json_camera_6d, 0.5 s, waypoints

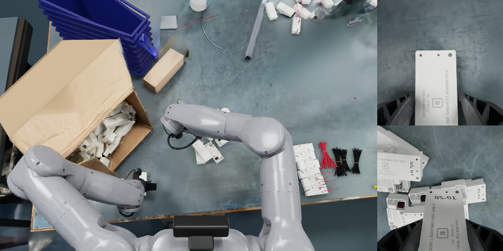R 26 8 1171, 24 13 96, -68 -69 26, 38. L -195 245 1187, -1 4 100, 100 0 1, 42. Camera 1220, 1 -36 -93
{"right": {"position": [0.026, 0.008, 1.171], "rotation": [-0.697, 0.712, 0.079, -0.676, -0.691, 0.256], "gripper": 0.038}, "left": {"position": [-0.195, 0.245, 1.187], "rotation": [-0.001, -0.999, 0.041, 1.000, -0.001, 0.015], "gripper": 0.042}}

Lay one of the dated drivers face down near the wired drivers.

{"right": {"position": [0.096, 0.043, 1.165], "rotation": [-0.924, 0.379, 0.050, -0.372, -0.922, 0.109], "gripper": 0.022}, "left": {"position": [-0.179, 0.207, 1.133], "rotation": [0.049, -0.997, 0.057, 0.999, 0.049, -0.005], "gripper": 0.041}}
